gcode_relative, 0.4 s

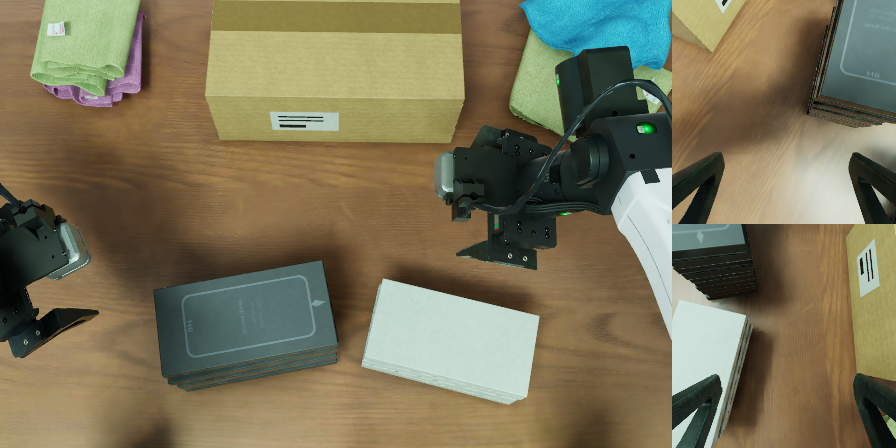R 306 -126 207, 12 55 -83, 99 -3 13, 90. L 236 290 192, 30 -51 -81, -90 -43 -6, 90. Camera 32 11 904, 35 0 -94, 0 -100 0

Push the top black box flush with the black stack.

M2
